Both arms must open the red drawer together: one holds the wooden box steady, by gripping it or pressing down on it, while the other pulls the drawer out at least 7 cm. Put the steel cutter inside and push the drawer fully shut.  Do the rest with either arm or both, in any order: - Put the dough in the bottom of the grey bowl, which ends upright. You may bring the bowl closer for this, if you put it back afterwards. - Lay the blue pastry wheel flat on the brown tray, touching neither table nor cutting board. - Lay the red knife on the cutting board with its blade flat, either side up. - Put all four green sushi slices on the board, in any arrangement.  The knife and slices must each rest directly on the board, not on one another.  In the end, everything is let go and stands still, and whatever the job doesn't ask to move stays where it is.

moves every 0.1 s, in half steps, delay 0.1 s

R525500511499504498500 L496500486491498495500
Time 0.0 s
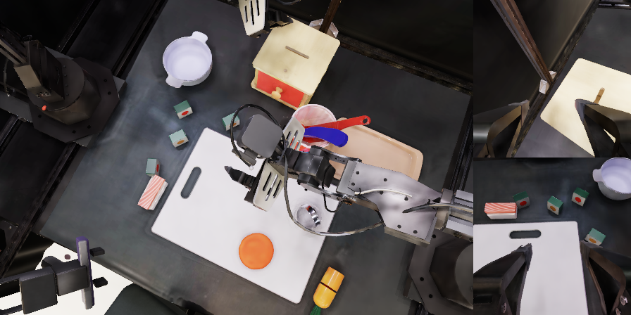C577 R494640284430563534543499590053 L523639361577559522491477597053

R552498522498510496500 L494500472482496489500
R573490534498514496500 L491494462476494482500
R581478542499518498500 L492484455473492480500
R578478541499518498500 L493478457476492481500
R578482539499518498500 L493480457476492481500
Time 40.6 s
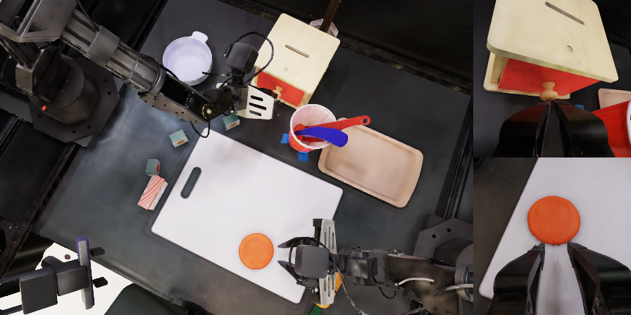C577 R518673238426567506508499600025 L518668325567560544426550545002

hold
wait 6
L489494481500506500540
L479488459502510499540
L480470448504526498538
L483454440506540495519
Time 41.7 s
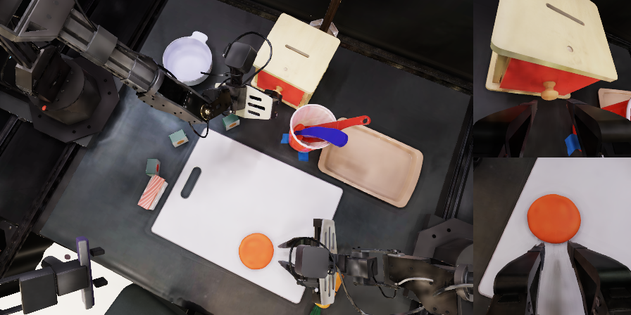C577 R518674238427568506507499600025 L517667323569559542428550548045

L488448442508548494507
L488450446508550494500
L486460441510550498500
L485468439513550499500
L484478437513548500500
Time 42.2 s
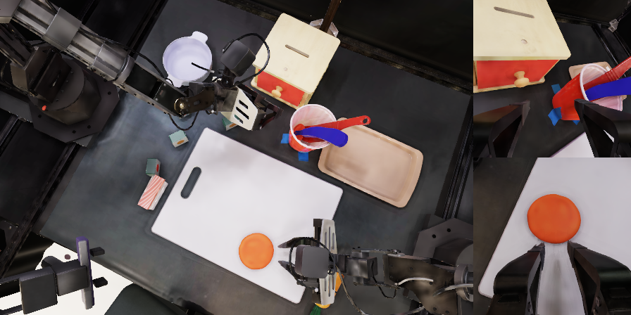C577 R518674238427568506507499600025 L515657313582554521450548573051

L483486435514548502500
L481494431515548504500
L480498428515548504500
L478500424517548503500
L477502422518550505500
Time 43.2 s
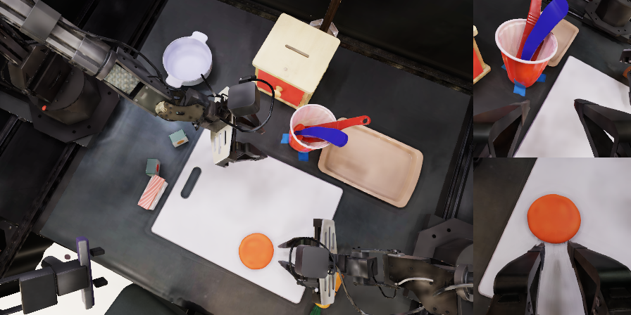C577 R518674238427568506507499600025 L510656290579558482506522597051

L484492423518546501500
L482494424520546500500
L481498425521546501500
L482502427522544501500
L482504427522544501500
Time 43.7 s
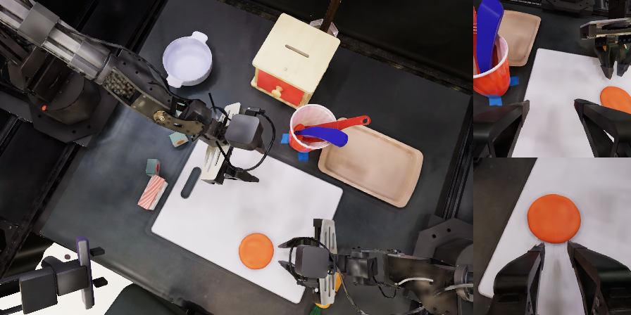C577 R518674238427568506507499600025 L508655279572562468536507593051

L480504428524544500500
L480506428525542502500
L480504428524542500500
L479504430526542499500
L480504432526540499500
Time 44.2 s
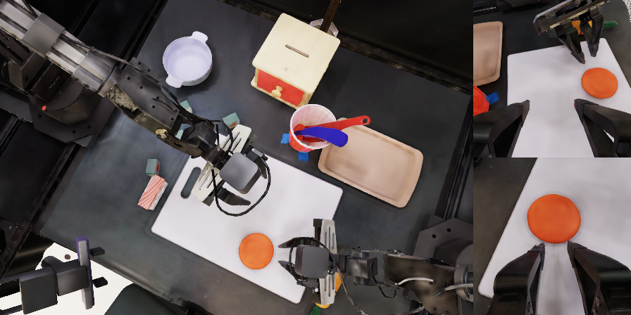C577 R518674238427568506507499600025 L506655267562568461561489578051

L480504432527540496500
L479504430527540496500
L479504430527540496500
L480504432527538496500
L479508435529538495500
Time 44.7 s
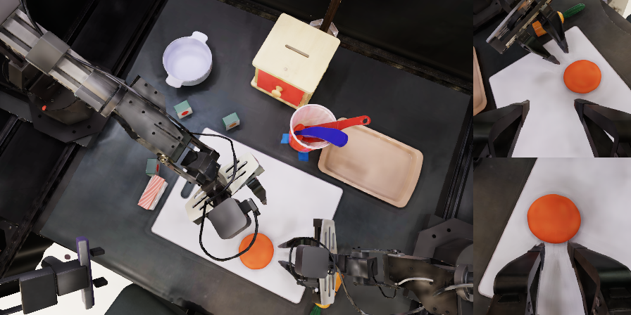C577 R518674238427568506507499600025 L504656256554574460579472555051

L479512437531536495500
L479516441531536495500
L479524446531534496500
L481528449531532496500
L480534452533532496500
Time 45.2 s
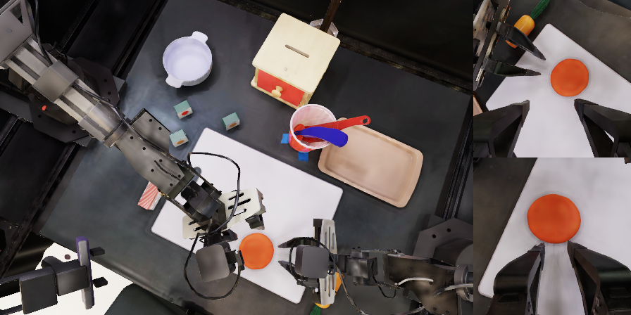C577 R518674238427568506507499600025 L503660248548581467587459525051

L481538454536532497500
L481538458533528496500
L482534462527524496500
L483524468521520497500
L484522474513512499500
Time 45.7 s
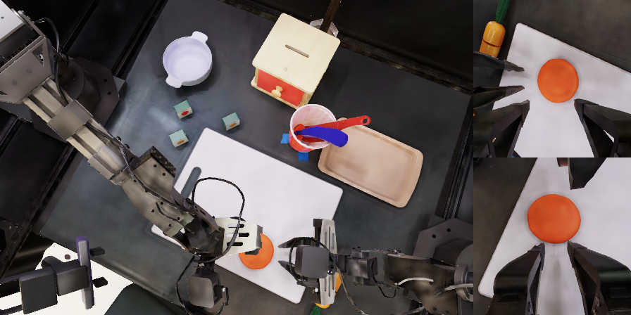C577 R518674238427568506507499600025 L502668243546586478588453498051

L486518480506506499500
L486516480
L486514480
L486514480498504501500
L484516479
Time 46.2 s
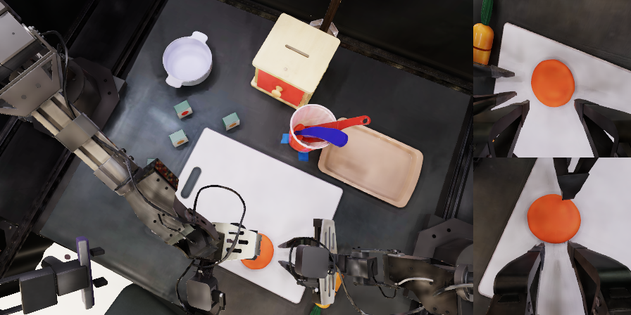C577 R518674238427568506507499600025 L502672242546586480587452494051

L484514481501504502500
L483508483
L482504484
L483500482
L484498481
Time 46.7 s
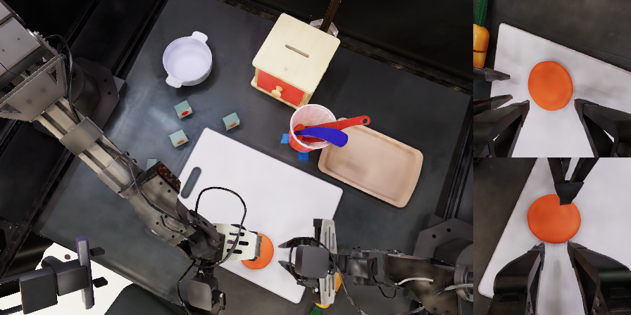C577 R518674238427568506507499600025 L502674242546587480588452493051

L483500483
L483498483
L485496483
L485498483
L483498483
L483498483
L485496483
L485496483
L485496483
L483500483
L483498483
L488496484
L490498489
L491498491
L491498491
L491498491
L491498491
L491498491
L490498489
L491498491
L491498491
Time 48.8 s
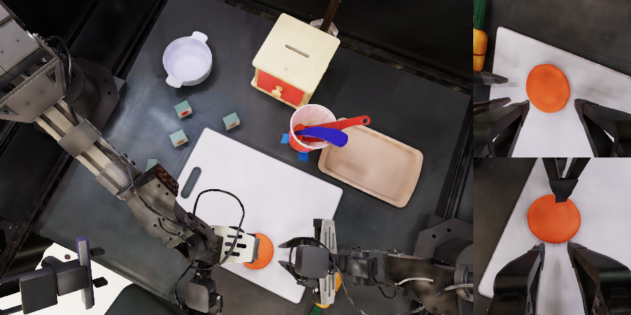C577 R518674238427568506507499600025 L501674241545587480588452492051

L494498492
L494498492
R500506500 L493502490
R498512501 L494508487
R500514500 L493510485
R501516502 L494510487
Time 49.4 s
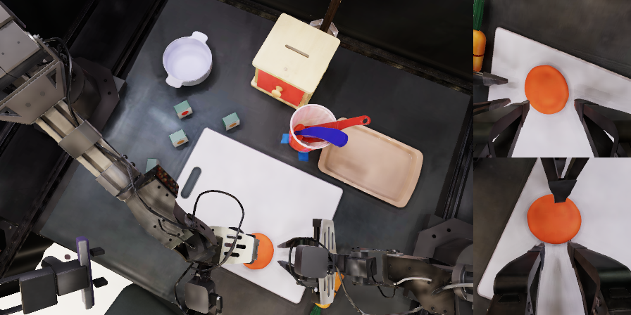C577 R518675238426567506507499600025 L500675240545587480588453492051

R501518502 L495510489
R503518501 L495508489
R503518503 L493510490
R503518503 L494512492
R503520503 L494514492
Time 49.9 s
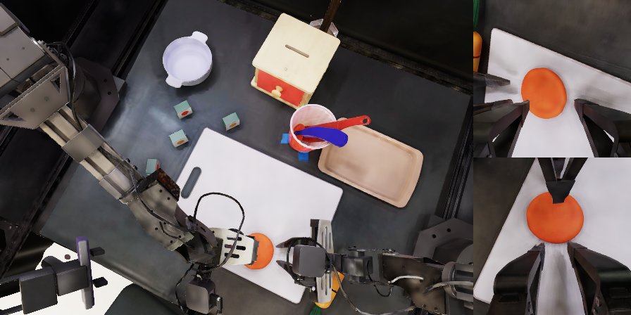C577 R517677238426567506507499600025 L501677240545587480588453492051

R503518503 L493514494
R503518503 L493516494
R503518503 L491516495
R505520502 L491518495
R500500500 L500500500
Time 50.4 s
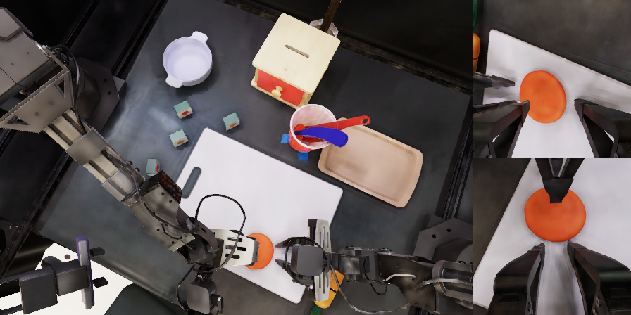C577 R517680238426567506507499600025 L501678239546586479587452492051

R500500500 L500500500500500500500
hold
hold
R500504500
R500508500
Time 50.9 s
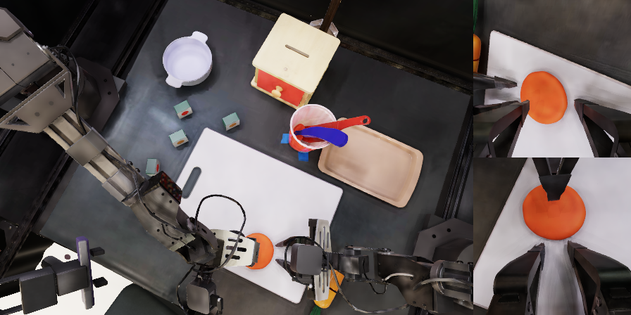C577 R518681238427568506508499600025 L501678239546586479587451492051

R500512500
R500500500
R500500500500500500500
R500498500
hold
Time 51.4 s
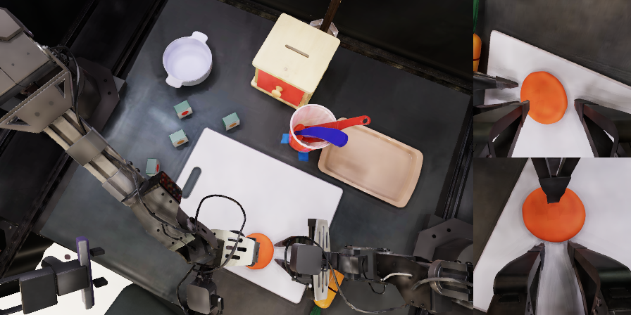C577 R517681238426567506508499600025 L501678239546586479587451492051

hold
R496494500
R492490502
R487492500
R482490499
R478492501
R478494501
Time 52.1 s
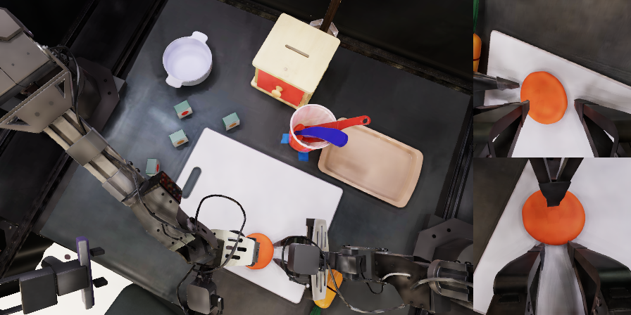C577 R516680238426567506508499600025 L501678239546586479587451492051

R478496501
R478498499
R478498499
R478500499
R478500499
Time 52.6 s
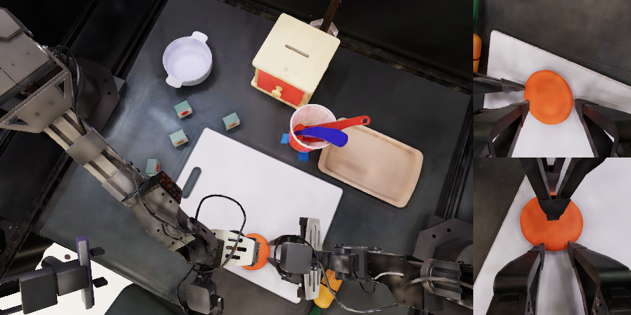C577 R512680239426567506508499600025 L501678239546586479587452492051

R475498498
R473496499
R500500500500500500500
R500500500
R500498500
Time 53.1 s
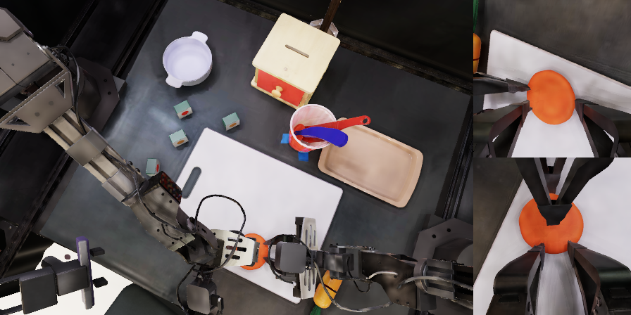C577 R511681239427568506508499600025 L501678239546586479587452492051

hold
L504494500499500498500
L511488499498498496500
L511478499498498490500
L513472499500500485500
L516464497499502478500
L519460498498502477500
L523456498495502476500
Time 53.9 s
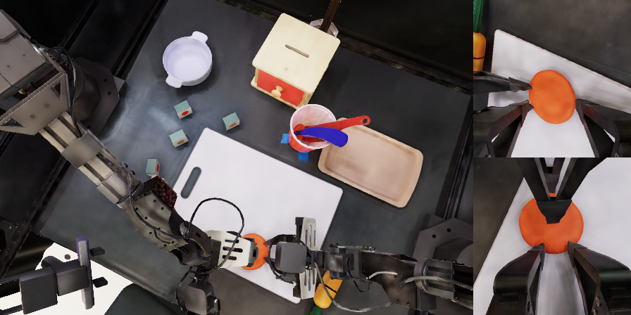C577 R511681239427568506508499600025 L501677239553583481583445493053

L525456497496502473500
L530452497495502471500
L532452498495504471500
L534452502496504473500
L534452502496504473500
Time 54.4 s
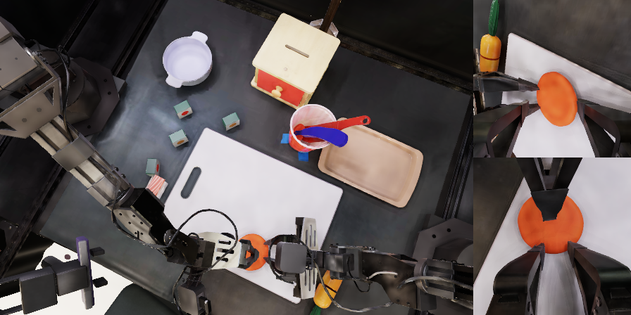C577 R511681239427568506507499600025 L503676237565573479574433494053

L537452503495502476500
L535456508497500479500
L525468511498500486489
L516474510498498490489
L510480511499498494483
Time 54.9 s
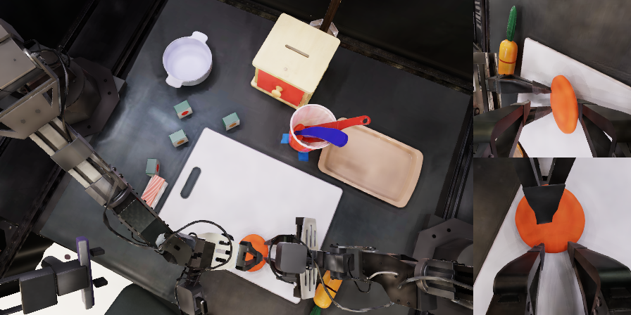C577 R511680239427568506507499600025 L505674237570567476568427494044

L507484510499498494488
L504486509497498495483
L502488508500498496488
L499490507500498496483
L498490505500498496488
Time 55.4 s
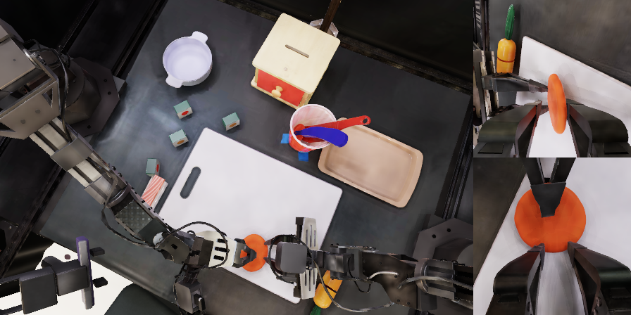C577 R511680239427568506507499600025 L504675237570567476568427494018

L503488505500498496488
L504486505500498496493
L506486504
L507486506
L506486504
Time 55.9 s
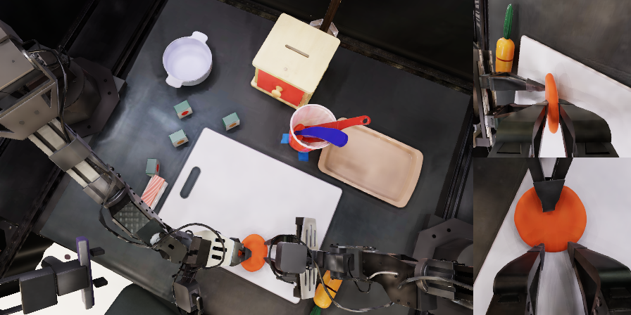C577 R511680239427568506507499600025 L503675238571567477567426494005

L506486504
L506486504
L506486504
L506486504
L506486504
L505486502
L506486504
L505488502
L505490502
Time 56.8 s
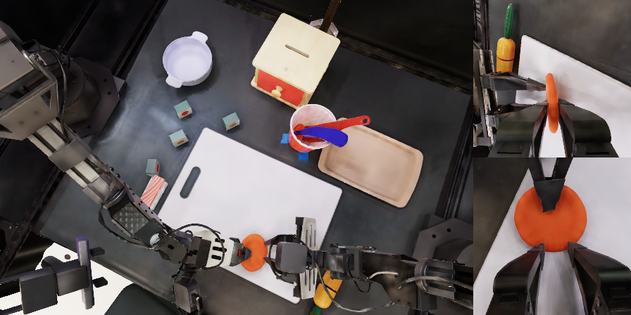C577 R511680239427568506507499600025 L503674238572566477567426494005

L505490502
L505488502
L505488502
L505488502
L505490502
L505490502
L505490502
L503490503
L505490502
L504490500
L503492501
L503492503
L503492501
L503492501
L503492501
L505492502
L503492501
R509480500 L494468501
R520464500 L486446502
R526452514503504492519 L474428514
R529450533505508487519 L462426522499498503500
R526454541505510482511 L459450541500494504500
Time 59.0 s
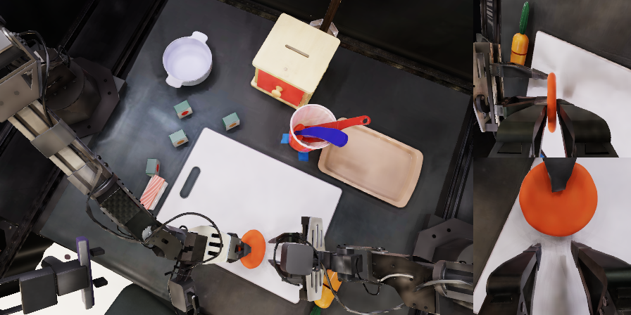C577 R515675241430571508508497600042 L502663242573565479566425495005

R516454543506510484500 L460472556501492506500
R509456538505508487500 L463488563503492507500
R507456539505508487500 L468492568503492505500
R507456539505508487500 L474496576503490505500
R507456539505508487500 L474498578503488505500
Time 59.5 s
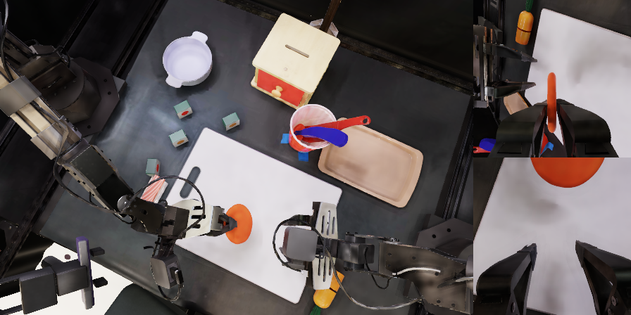C577 R520668249441580515513492599043 L495657256572567484568427500005

R507456539504508485500 L474498578503488505500
R506454541503508483500 L474502578503488505500
R508456540501508484500 L474504578503488505500
R508456540501510484500 L474508578503486505500
R507454539501510484500 L473510579503486507500
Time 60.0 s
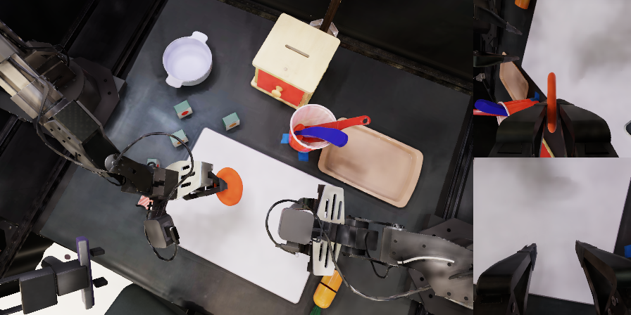C577 R523661256455587519517488598043 L490654274572569492569428507005

R507454539501510482500 L474510578503486507500
R510454540501510482500 L474512578501486506500
R509456542500510480500 L475514580501484506500
R510460541500510480500 L474514578501482506500
R510466541498512477500 L474516578503482507500
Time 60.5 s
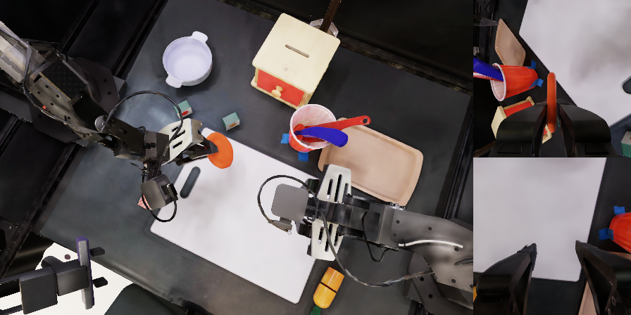C577 R526653264470593521522485596043 L485653292571570501569430517005

R511468543497512475500 L474516578503482505500
R513470542495512476500 L474520578501480506500
R513470542495512476500 L473518579501478506500
R511470543494512477500 L473518579499476507500
R513472542494512477500 L474518578501478506500
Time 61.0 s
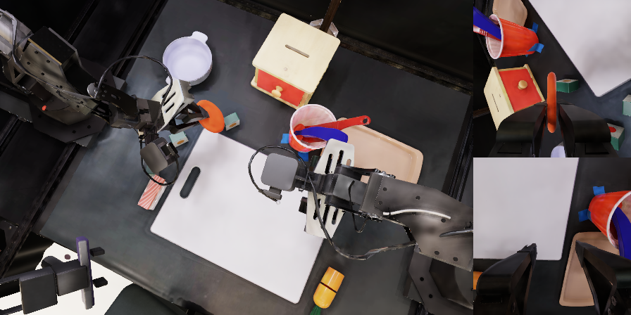C577 R530648272490598519527484595043 L480653310570571512565430530005

R514472544493514475500 L475518580501476506500
R513472542493514475500 L474520578500474509500
R513474542494512477500 L475520575499474507500
R516472543492514477500 L475518575499472507500
R517470545489514476500 L474518576499470507500
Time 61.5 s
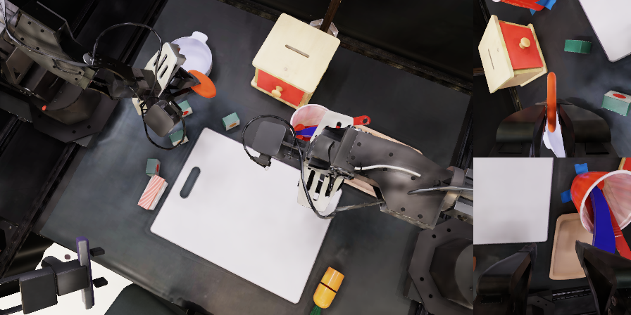C577 R533643280511599513533484593043 L475653328565571525558432545005

R515474542490514478500 L476518566500474509500
R515472542490514478500 L477518568500474509500
R517470545489516476500 L476520571500470509500
R516474539491514480500 L479520560500474509500
R518472543488516479500 L481530555500476509500
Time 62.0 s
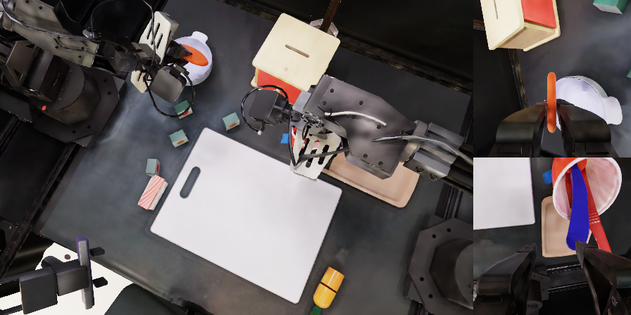C577 R537639290531595501541486590043 L470653346556573540545433559005

R517472541486516480500 L483540550499478507500
R516474534488514484500 L486540542500482509500
R517492523494510492500 L492548521500492509500
R514504511 L497554503500500509500
R511510506501502497500 L500554496502504508500
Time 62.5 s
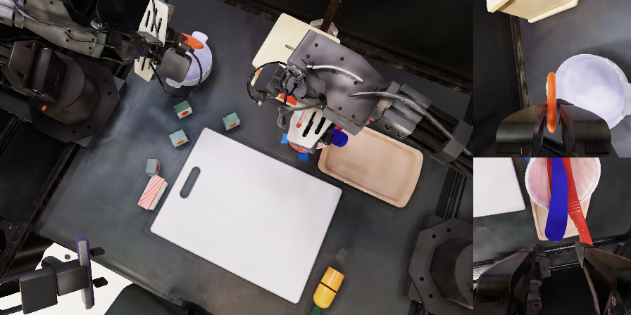C577 R540638295539592492546488588043 L468658352552573545538433564005

R512512503 L498550496502504510500
R512506501 L498540496502504510500
R507502501 L497536495500504509500
R505496502 L497536495500504509500
R505494502 L497540495498504510500
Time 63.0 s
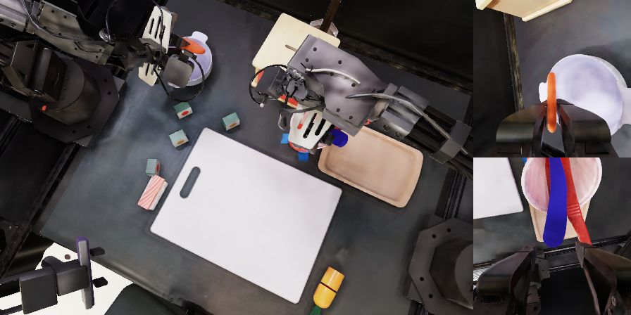C577 R541640295540591492546487588043 L468662352552572545538433564005

R505494502 L496540495498502510500
R505494502 L494540496498502510500
R505494502 L494536496499502512500
R505494502 L494530496501502511500
R505494502 L496524495500502509500
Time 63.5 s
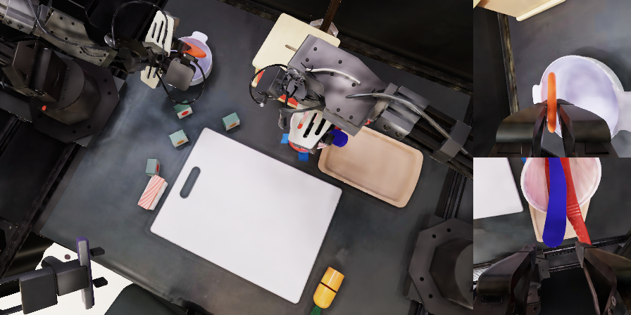C577 R541640295540591492546487588043 L468665352552573544538434564005

R502494499 L496524495500504509500
R502494499 L495524494500504509500
R502494499 L494524496500502509500
R499494498 L494522496500502509500
R499496498 L494524496500502509500
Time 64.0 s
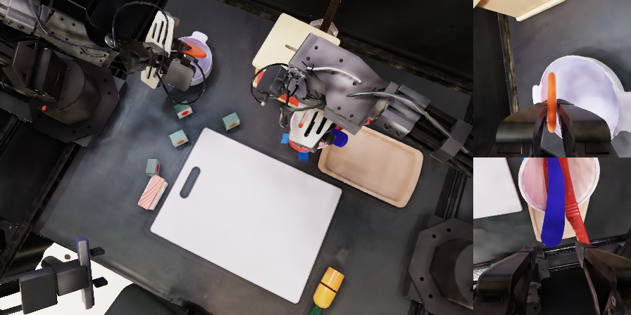C577 R541640295540591492546487588043 L469665352552573544539433564005

R500494500 L494524496500502509500
R500494500 L494524496500502509500
R500494500 L494524496500502509500
R499494498 L493524494498502510500
R499494498 L493524494498502510500
